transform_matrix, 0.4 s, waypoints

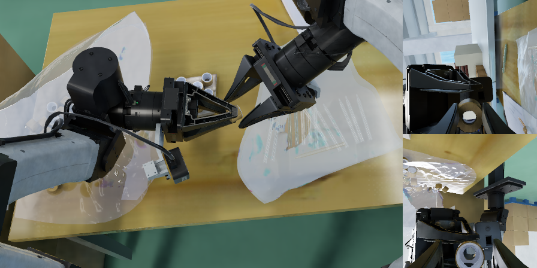R 255 -20 171, -33 71 -62, -88 -47 -6, 42. L 246 -1 170, -3 -100 -5, 8 4 -100, 20. Camera 0 1 700, 38 6 -92, 3 -100 -5
right matrix: 0.338 -0.880 -0.334 0.255 -0.528 -0.471 0.707 -0.020 -0.779 -0.062 -0.624 0.171; gripper: 0.042
left matrix: -0.997 0.075 -0.034 0.246 0.038 0.042 -0.998 -0.001 -0.074 -0.996 -0.045 0.170; gripper: 0.020

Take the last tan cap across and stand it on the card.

right matrix: 0.352 -0.879 -0.323 0.254 -0.525 -0.471 0.709 -0.020 -0.775 -0.081 -0.627 0.173
left matrix: -0.997 0.076 -0.034 0.246 0.038 0.042 -0.998 -0.001 -0.074 -0.996 -0.045 0.170; gripper: 0.014
